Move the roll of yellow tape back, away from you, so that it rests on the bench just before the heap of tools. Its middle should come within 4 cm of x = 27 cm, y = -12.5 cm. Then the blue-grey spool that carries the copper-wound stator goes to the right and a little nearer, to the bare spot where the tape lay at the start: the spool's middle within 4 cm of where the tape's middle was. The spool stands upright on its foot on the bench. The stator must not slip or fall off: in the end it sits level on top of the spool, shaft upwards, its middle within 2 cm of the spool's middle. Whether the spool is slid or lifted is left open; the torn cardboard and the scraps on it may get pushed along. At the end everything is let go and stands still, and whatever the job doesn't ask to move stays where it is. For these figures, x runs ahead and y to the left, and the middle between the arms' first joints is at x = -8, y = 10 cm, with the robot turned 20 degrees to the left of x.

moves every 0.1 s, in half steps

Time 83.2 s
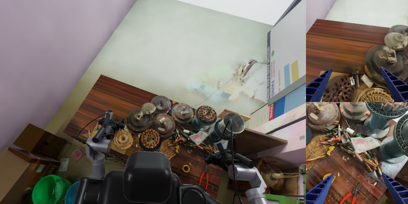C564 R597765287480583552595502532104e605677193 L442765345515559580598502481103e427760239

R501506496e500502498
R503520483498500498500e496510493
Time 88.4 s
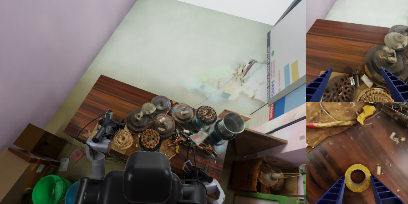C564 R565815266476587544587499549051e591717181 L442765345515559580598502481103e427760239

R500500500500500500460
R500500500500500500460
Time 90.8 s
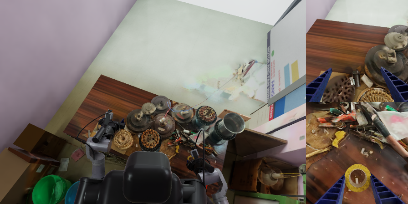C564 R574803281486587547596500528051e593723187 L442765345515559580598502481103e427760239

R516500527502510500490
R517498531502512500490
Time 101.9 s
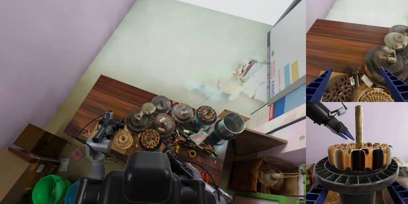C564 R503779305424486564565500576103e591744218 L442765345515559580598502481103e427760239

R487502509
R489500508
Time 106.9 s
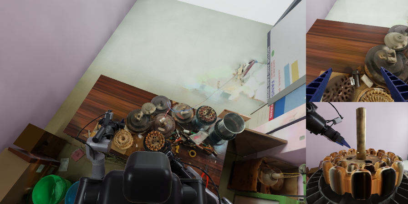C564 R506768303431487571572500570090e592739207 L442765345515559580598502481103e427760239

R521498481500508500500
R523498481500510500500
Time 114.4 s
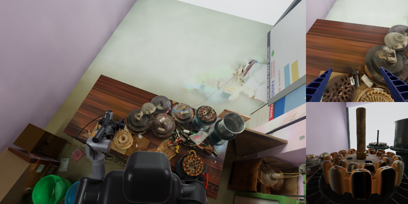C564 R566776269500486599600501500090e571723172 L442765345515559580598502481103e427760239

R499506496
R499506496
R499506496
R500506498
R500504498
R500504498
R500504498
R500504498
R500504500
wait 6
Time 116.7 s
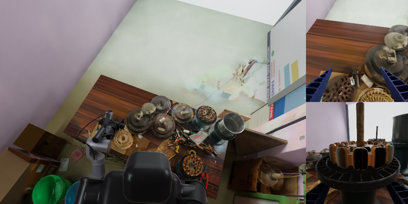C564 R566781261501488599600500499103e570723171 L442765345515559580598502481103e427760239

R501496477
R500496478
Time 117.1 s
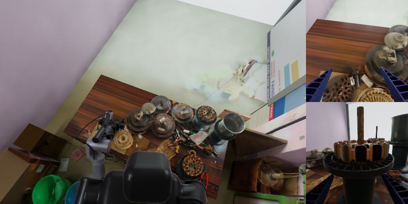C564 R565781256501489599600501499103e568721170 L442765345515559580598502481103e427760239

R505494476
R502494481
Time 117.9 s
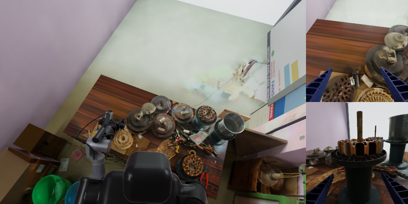C564 R565781249501490600600501499103e566719168 L442765345515559580598502481103e427760239

R506486491498500498500
R503478485496500499500
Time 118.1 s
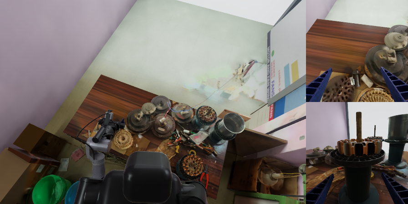C564 R566780248501492600600501499103e565718167 L442765345515559580598502481103e427760239

R500472482496500499500
R501474484496500499500
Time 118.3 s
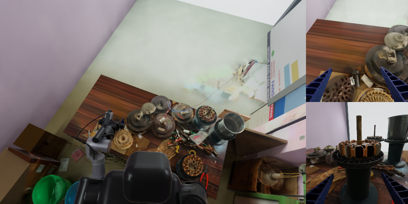C564 R565778245501495600600501499103e565713165 L442765345515559580598502481103e427760239

R502484491
R504492499
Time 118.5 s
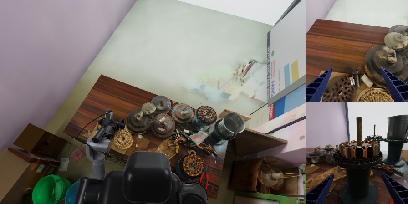C564 R565777244501496600600502499103e565711165 L442765345515559580598502481103e427760239

R503494504
R503494504e491500498
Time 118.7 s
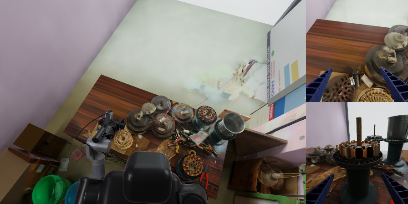C564 R565777244501496600600502499103e565711165 L442765345515559580598502481103e427760239

R503494504
R503494504
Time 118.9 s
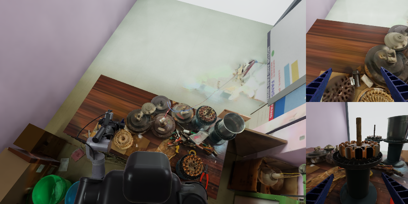C564 R566777244501496600600501499103e564711164 L442765345515559580598502481103e427760239

R500494502
R500496502
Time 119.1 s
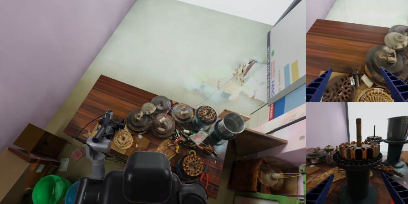C564 R566776245501495600600501499103e564711164 L442765345515559580598502481103e427760239

hold
hold
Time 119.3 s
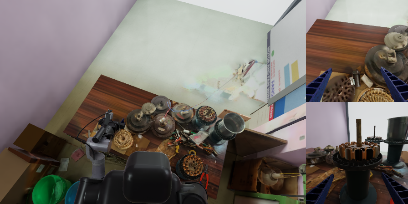C564 R566776245501495600600501499103e564711164 L442765345515559580598502481103e427760239

hold
hold
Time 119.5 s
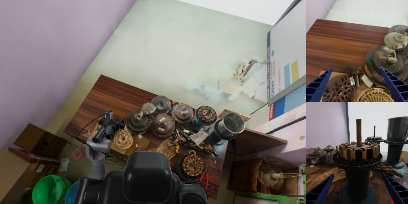C564 R566776245501495600600501499103e564711164 L442765345515559580598502481103e427760239

hold
hold
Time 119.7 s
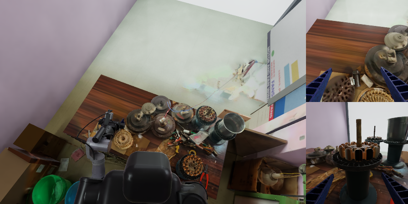C564 R566776245501495600600501499103e564711164 L442765345515559580598502481103e427760239

hold
hold
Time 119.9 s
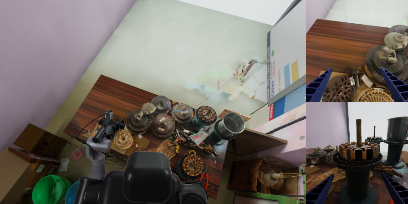C564 R566776245501495600600501499103e564711164 L442765345515559580598502481103e427760239

hold
hold
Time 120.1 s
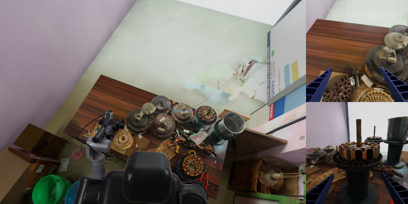C564 R566776245501495600600501499103e564711164 L442765345515559580598502481103e427760239

hold
hold
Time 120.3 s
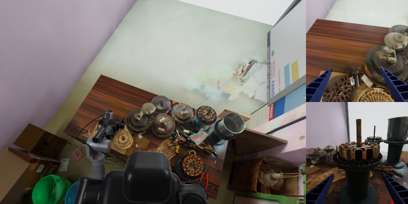C564 R566776245501495600600501499103e564711164 L442765345515559580598502481103e427760239

hold
hold
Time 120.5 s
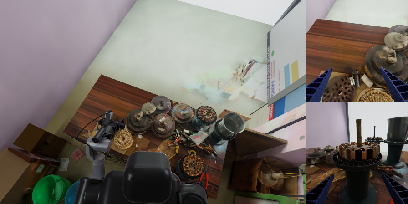C564 R566776245501495600600501499103e564711164 L442765345515559580598502481103e427760239

done
